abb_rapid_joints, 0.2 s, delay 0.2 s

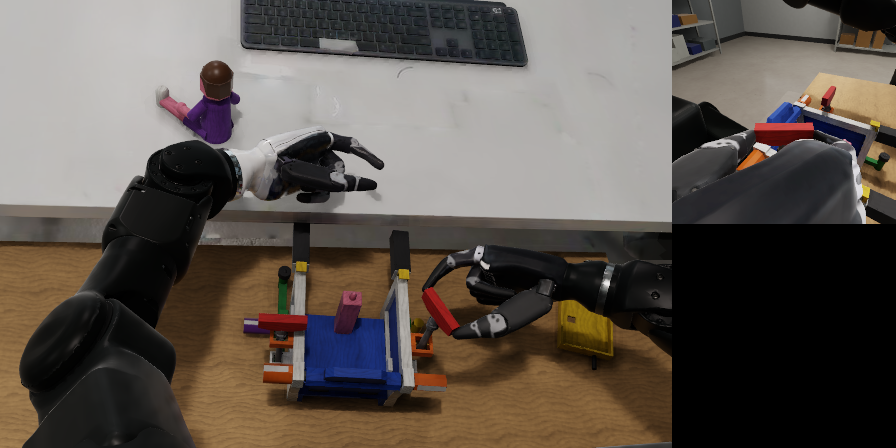R joints -36 -37 53 14 29 -4 21, 381 -26 48, -47 85 -25, 88 48 0, 50, tips -22 82 169, -24 148 176, -27 102 120, -46 104 116, -64 103 111. L joints -51 19 -34 51 -33 0 -42, 519 51 93, -27 -96 1, 92 -26 -30, 35, tips -6 88 165, -5 143 176, 7 99 121, 26 105 118, 44 109 116. Camera 8 192 713, 57 -13 -81, -2 -99 14
T_ROB_R: MoveAbsJ [-36.3,-37.0,53.3,13.7,29.4,-4.1,21.3], vmax, fine, tool0;
T_ROB_R: g_MoveTo 50.2;
T_ROB_R: Set_thumb [-22.1,81.9,169.1];
T_ROB_R: Set_index [-23.6,148.0,176.0];
T_ROB_R: Set_middle [-27.0,101.9,120.4];
T_ROB_R: Set_ring [-45.6,104.1,115.9];
T_ROB_R: Set_little [-63.9,102.5,111.1];
T_ROB_L: MoveAbsJ [-50.8,18.8,-34.3,51.2,-33.2,0.3,-41.9], vmax, fine, tool0;
T_ROB_L: g_MoveTo 35.1;
T_ROB_L: Set_thumb [-5.8,88.2,165.1];
T_ROB_L: Set_index [-5.0,143.0,175.8];
T_ROB_L: Set_middle [6.6,99.2,121.5];
T_ROB_L: Set_ring [25.7,105.5,118.1];
T_ROB_L: Set_little [44.3,108.6,115.6];

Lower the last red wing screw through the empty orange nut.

T_ROB_R: MoveAbsJ [-35.4,-34.9,54.1,18.3,28.1,-7.4,21.8], vmax, fine, tool0;
T_ROB_R: g_MoveTo 0.2;
T_ROB_R: Set_thumb [-22.1,81.7,169.1];
T_ROB_L: g_MoveTo 40.7;
T_ROB_L: Set_thumb [-5.7,88.8,165.0];
T_ROB_L: Set_index [-5.0,142.2,175.7];
T_ROB_L: Set_little [44.3,108.6,115.7];
